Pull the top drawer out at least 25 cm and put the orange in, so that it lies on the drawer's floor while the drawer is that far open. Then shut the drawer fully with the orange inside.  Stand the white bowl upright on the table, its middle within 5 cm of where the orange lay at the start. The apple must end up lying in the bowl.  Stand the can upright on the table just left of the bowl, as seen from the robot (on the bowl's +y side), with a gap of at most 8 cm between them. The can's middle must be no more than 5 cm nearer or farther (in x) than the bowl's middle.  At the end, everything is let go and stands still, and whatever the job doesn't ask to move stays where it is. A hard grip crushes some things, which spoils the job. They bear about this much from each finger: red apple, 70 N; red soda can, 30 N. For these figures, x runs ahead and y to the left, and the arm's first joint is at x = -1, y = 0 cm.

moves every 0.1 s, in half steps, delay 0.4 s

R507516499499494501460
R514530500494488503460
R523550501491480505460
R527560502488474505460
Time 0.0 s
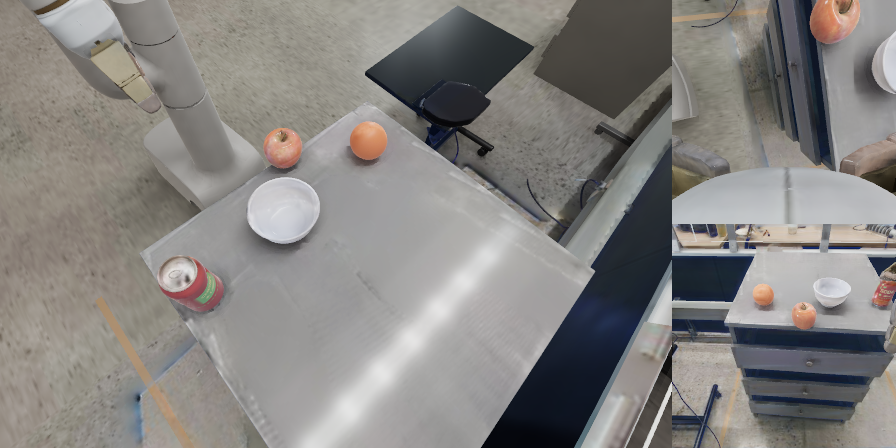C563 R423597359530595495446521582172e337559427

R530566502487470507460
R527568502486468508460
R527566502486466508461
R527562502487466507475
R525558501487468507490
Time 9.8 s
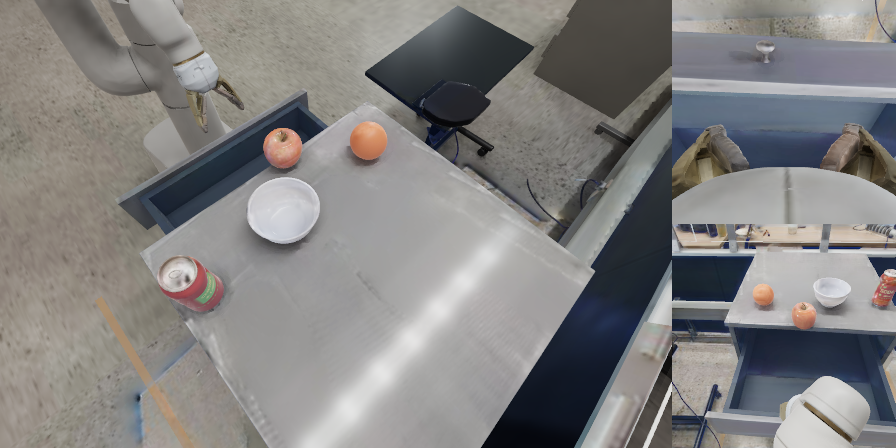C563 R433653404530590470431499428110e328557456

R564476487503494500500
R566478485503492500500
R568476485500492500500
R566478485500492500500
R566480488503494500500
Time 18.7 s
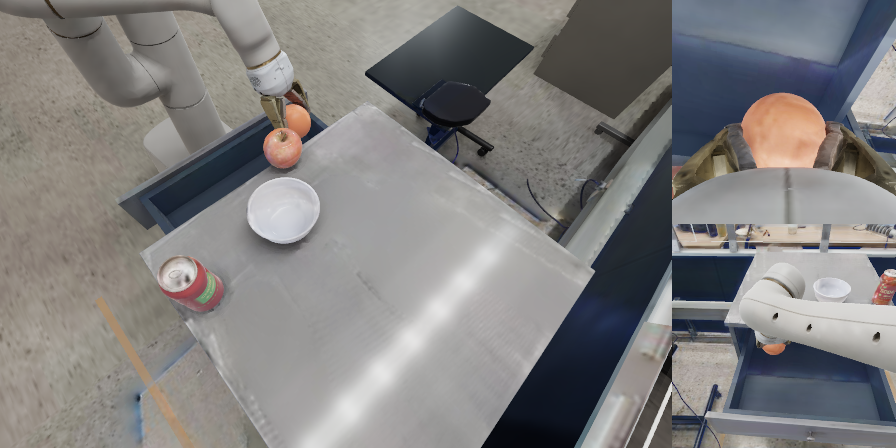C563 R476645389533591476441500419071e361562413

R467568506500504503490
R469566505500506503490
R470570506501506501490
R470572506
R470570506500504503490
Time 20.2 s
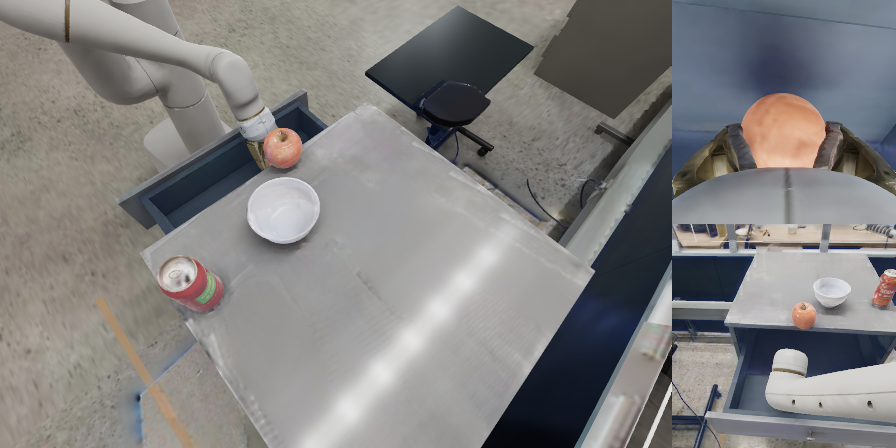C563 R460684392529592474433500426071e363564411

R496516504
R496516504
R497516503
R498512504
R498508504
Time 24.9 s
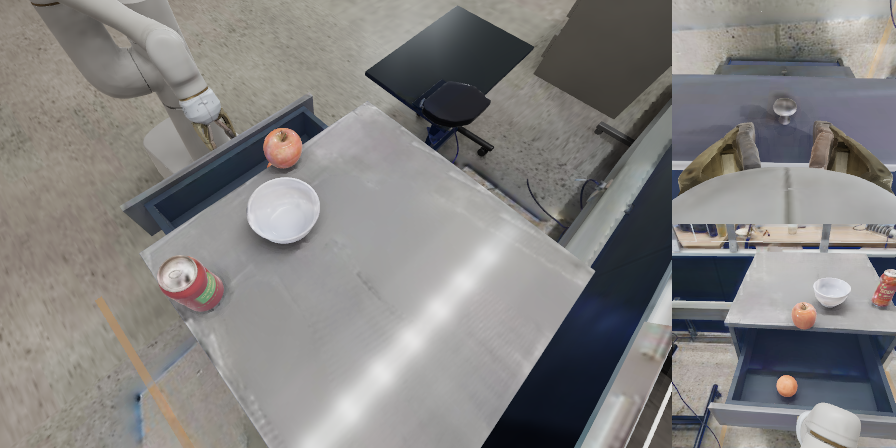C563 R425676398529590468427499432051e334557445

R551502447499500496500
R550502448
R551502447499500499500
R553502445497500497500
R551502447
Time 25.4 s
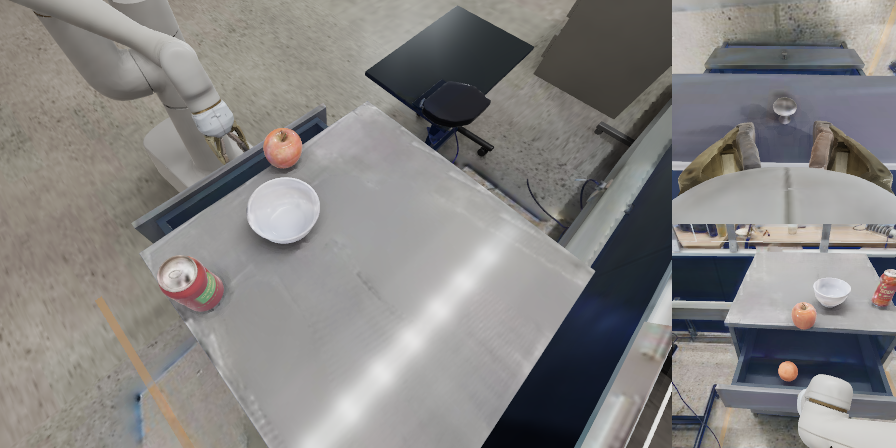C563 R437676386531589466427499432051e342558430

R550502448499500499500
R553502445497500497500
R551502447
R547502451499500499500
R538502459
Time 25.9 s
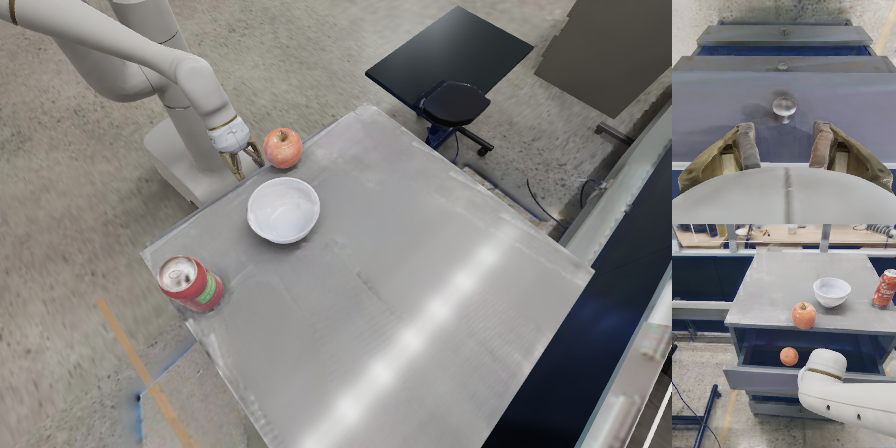C563 R449676372532588464427499432051e351561418

R532502467499500499500
R518502481
R515502484
R515500481
R515500478499500499500
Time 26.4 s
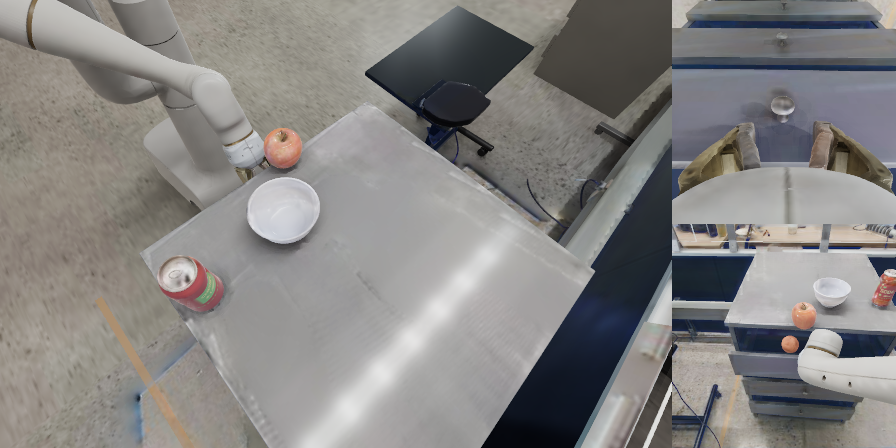C563 R460676361534587463427499432051e359564409

R512500483
R509500486
R509500486
R508500488
R508500488
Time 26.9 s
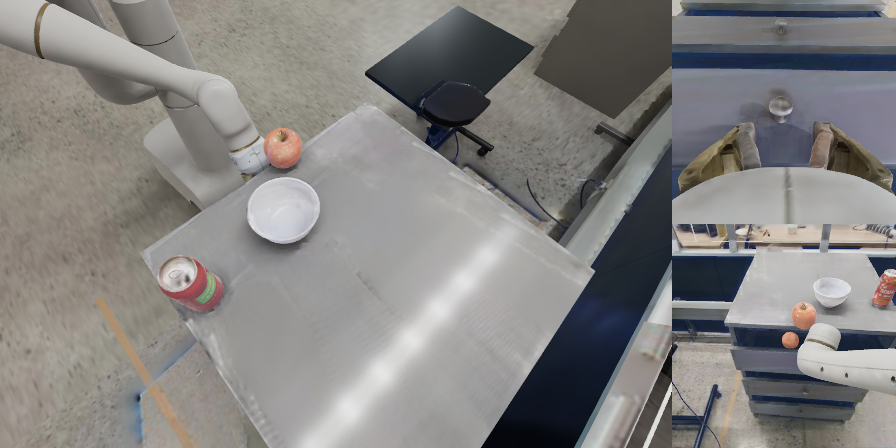C563 R463676358534586463427500432051e362566406

R508500488
R506500489
R503496489
R503494489
R503494489
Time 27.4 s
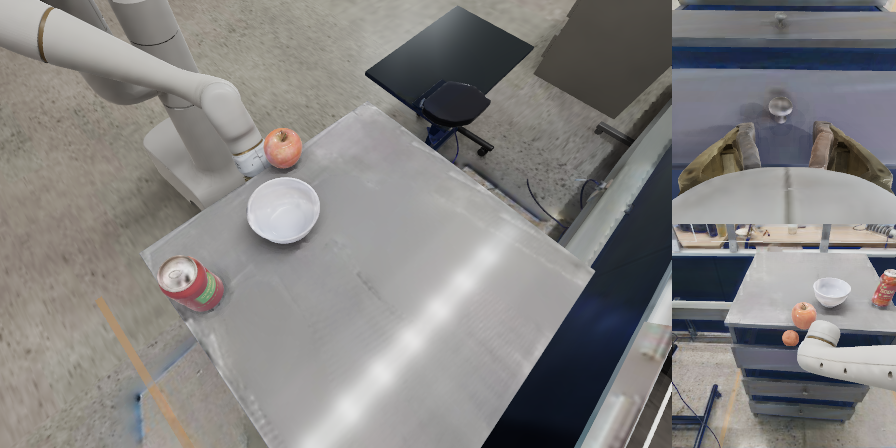C563 R465677356534586463427499432051e364566405

R503494489
R503494489
R503494489
R503494489
R503494489
R489482502
R475468518499502496500
R464448517502502496500
R462436506503504497500
R461414493503506494500
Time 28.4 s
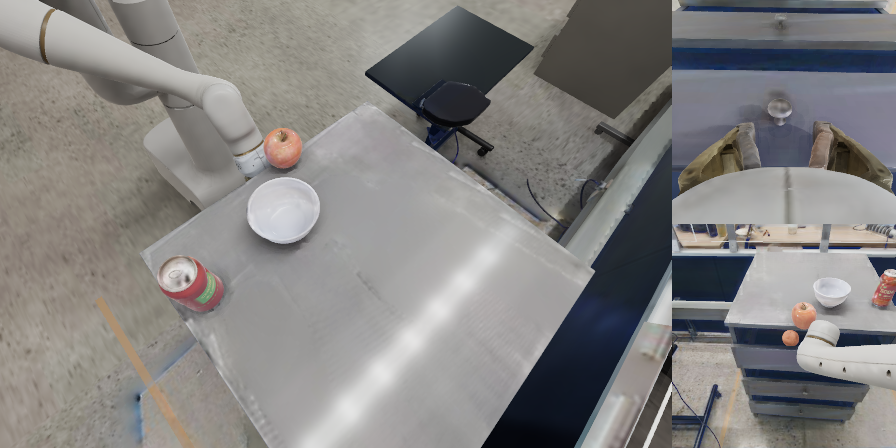C563 R465676357534586463427499432051e362566406

R459400486506504495500
R461392473507506493500
R463394463507508490500
R472398455509508492500
R476400445509508492500
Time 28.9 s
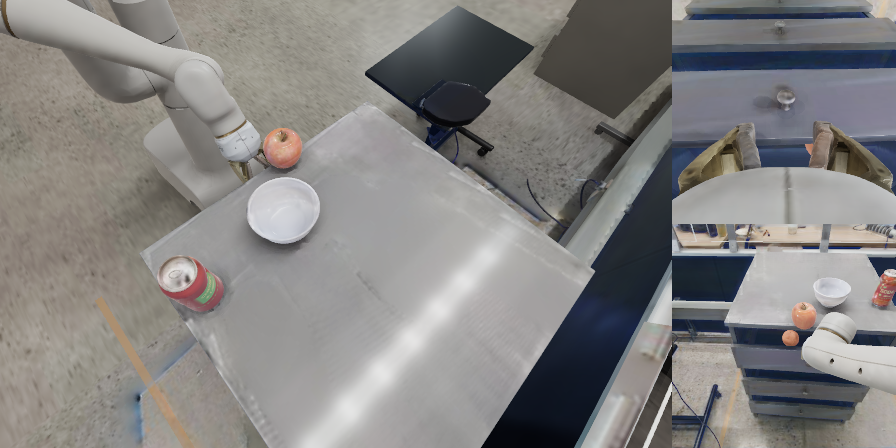C563 R457660360536587467427505432051e352562414

R490410436510506490500
R494418426512506492500
R506432418512506495500
R514440416510506493500
R522458424510504493500
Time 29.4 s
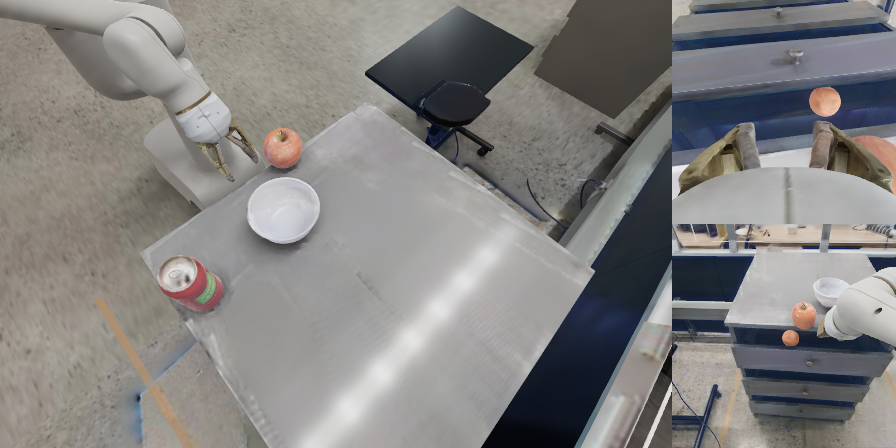C563 R452634349541587472425516436051e345561418

R521470431507502496500
R521478437509502497500
R522484444507502499500
R520494448504502499500
R517498460504502499500
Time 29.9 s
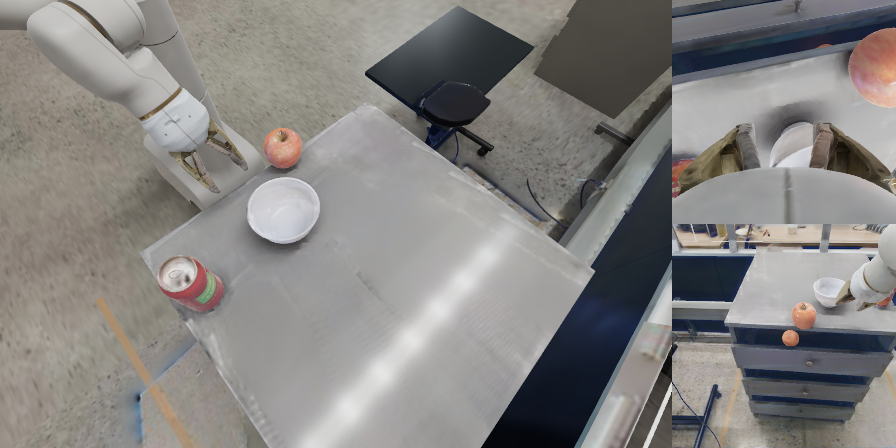C563 R455618330545586478423525441051e352565409

R508502476
R508502482
R508500479501500499500
R506502478
R505504482
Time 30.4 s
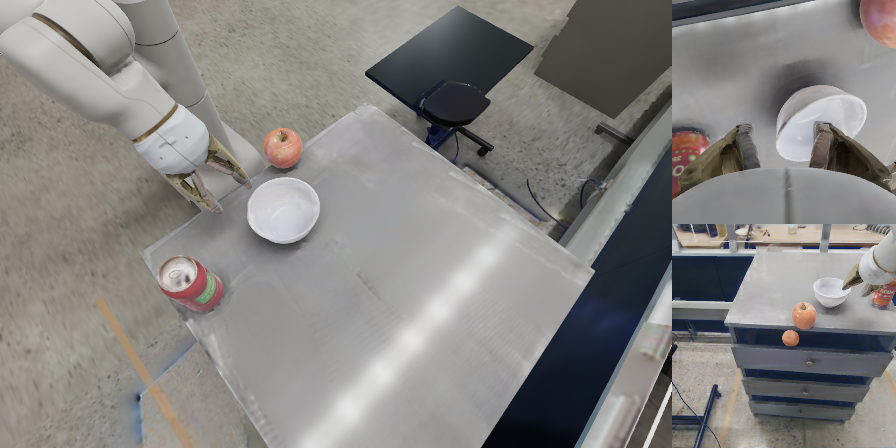C563 R459615319546586480423529444051e360569400

R505502485
R505502487
R502502487503500500500
R500502489
R502502487
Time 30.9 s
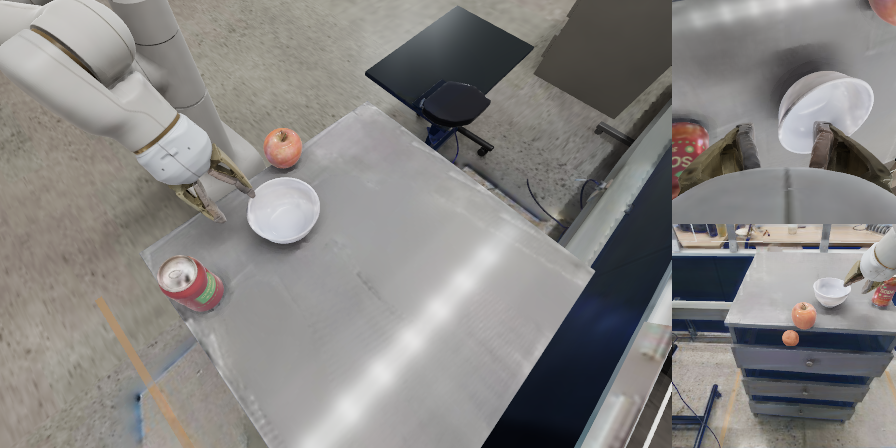C563 R461615315547586481423530444051e364571397

R500502492
R500502494
hold
hold
hold
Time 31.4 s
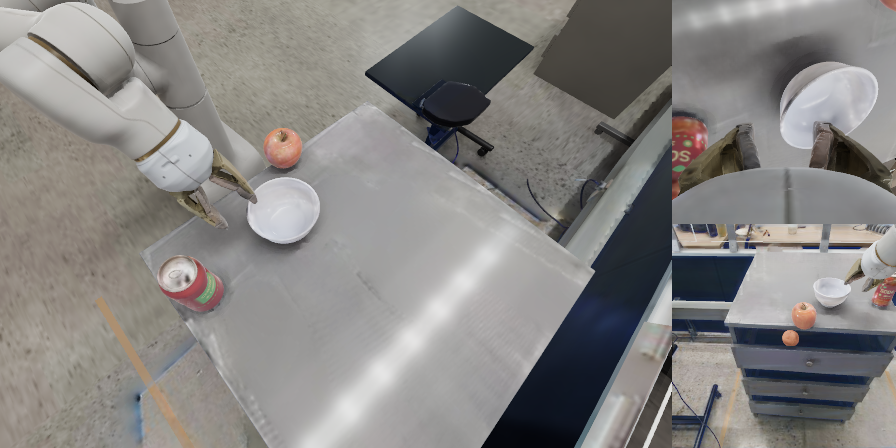C563 R462615313547586482423530444051e366573395

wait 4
R504510499
R510522496
R516538493
R522546491
R520544492
R519540494
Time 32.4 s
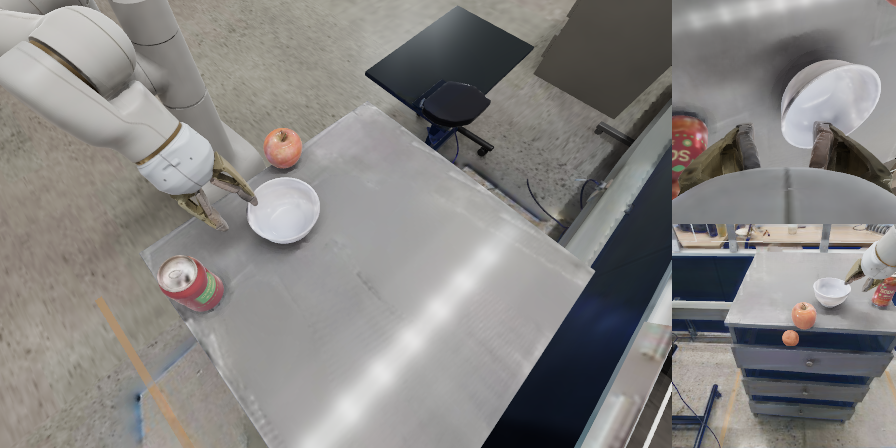C563 R463617312547586482423530444051e367574394

R516528496
R513522499
R507512502501500499460
R504506502501500499460
R500502500500500500463
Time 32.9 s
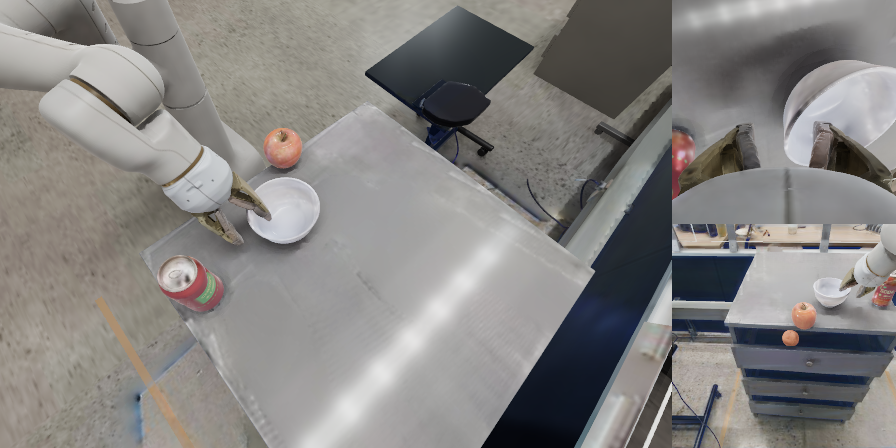C563 R467626310547586482423530444051e369576392

R499500499500500500482
hold
hold
hold
R499484501
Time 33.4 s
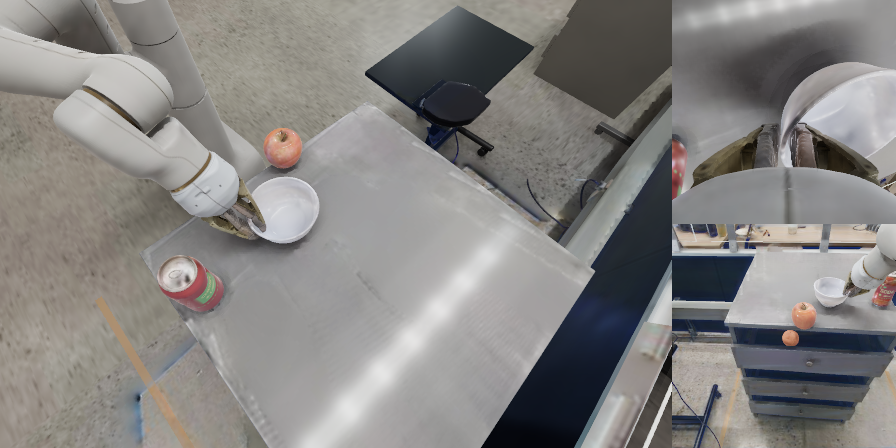C563 R468628310547586482423530444004e370576391

R499470501
R501456501
R504446502
R504464502
R504484502
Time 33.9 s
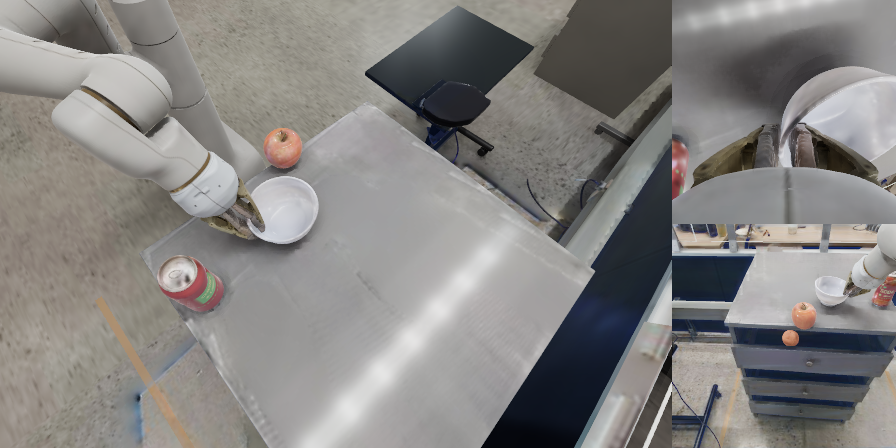C563 R467626310547587483423531444004e370576391

hold
hold
hold
hold
hold
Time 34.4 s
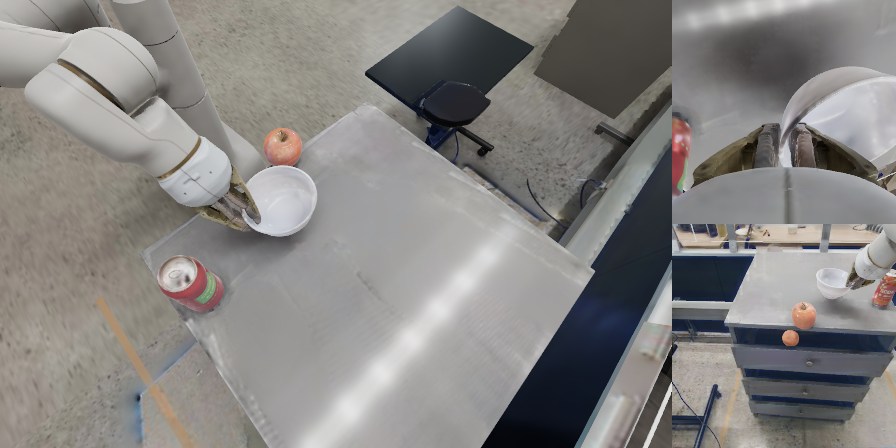C563 R468619310547586482423531444004e371576391

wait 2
R510500510
R521498519
R537492537499496499497
R551488551499492499497
R556488557500490500497
R557490556500490500497
R555492553500492500497
R553494554500492500497
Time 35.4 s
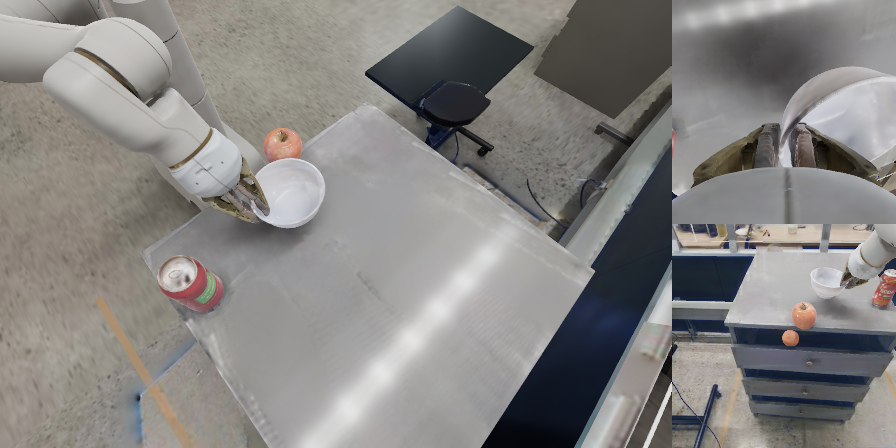C563 R473618316548586483424530442004e373574393

R556496557500490500497
R556498557501488499497
R555502556501490499497
R552508556500492500497
R553510554500490500497
